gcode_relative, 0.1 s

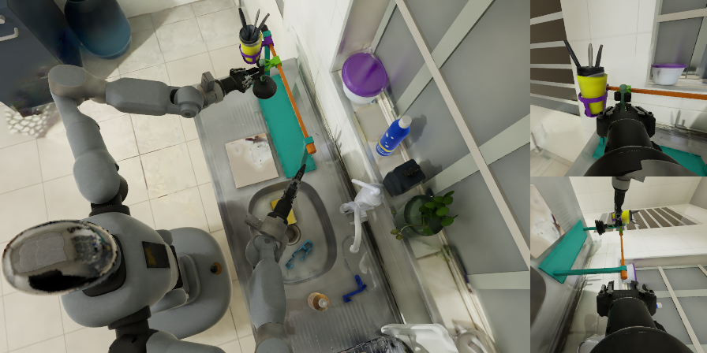R 565 148 307, 69 73 -5, 7 -1 100, 50. L 554 548 285, 94 27 -20, 27 -96 2, 16. Camera 347 -166 1444, 8 28 -96, 96 -29 0

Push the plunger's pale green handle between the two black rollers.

T1 G91 G1 X-2.0 Y-25.4 Z-2.3 A0.6 B6.6 C0.2 S64.7
T2 G91 G1 X0.8 Y0.3 Z0.2 A0.0 B0.0 C0.1 S36.2
